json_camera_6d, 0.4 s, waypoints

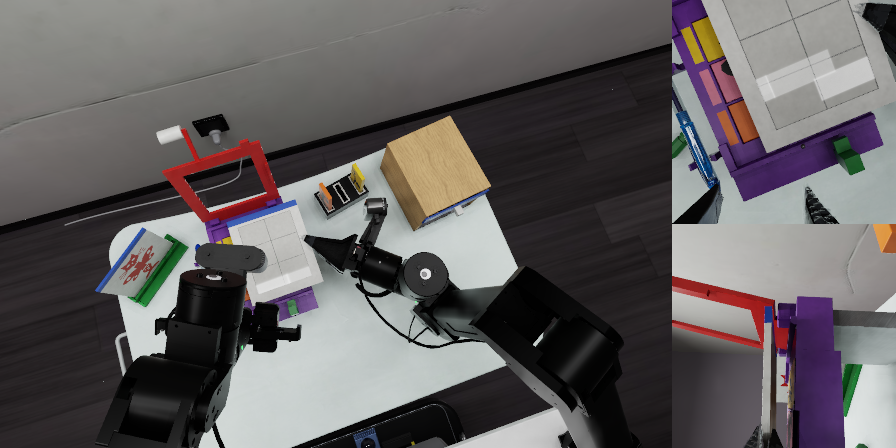R -38 29 687, -93 -36 5, -2 18 98, 3. L -127 118 587, 2 -12 99, 100 8 -1, 41. Camera 807, 1 -23 -97
{"right": {"position": [-0.038, 0.029, 0.687], "rotation": [0.367, -0.913, 0.178, -0.020, 0.184, 0.983], "gripper": 0.003}, "left": {"position": [-0.127, 0.118, 0.587], "rotation": [0.078, -0.990, -0.117, 0.997, 0.079, -0.008], "gripper": 0.041}}

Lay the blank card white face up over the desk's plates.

{"right": {"position": [-0.037, 0.033, 0.695], "rotation": [0.366, -0.911, 0.191, -0.013, 0.200, 0.980], "gripper": 0.000}, "left": {"position": [-0.127, 0.118, 0.587], "rotation": [0.078, -0.990, -0.117, 0.997, 0.079, -0.009], "gripper": 0.041}}
